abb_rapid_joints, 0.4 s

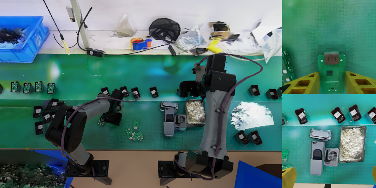R joints -12 76 97 -84 -7 -11, 270 -269 312, 46 2 -89, 2 -100 -2, 94. L joints -25 94 52 -46 0 -10, 242 117 30, 3 0 -100, -26 -96 0, 30. Camera -139 -31 918, 54 0 -84, 1 -100 1
T_ROB_R: MoveAbsJ [-12.2,76.4,96.8,-83.8,-6.8,-11.4], vmax, fine, tool0;
T_ROB_R: g_MoveTo 94.4;
T_ROB_L: MoveAbsJ [-25.4,94.2,52.0,-46.3,-0.3,-10.2], vmax, fine, tool0;
T_ROB_L: g_MoveTo 29.7;

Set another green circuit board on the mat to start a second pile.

T_ROB_L: MoveAbsJ [-24.4,96.1,49.4,-41.8,-0.3,-9.3], vmax, fine, tool0;
T_ROB_L: g_MoveTo 24.3;
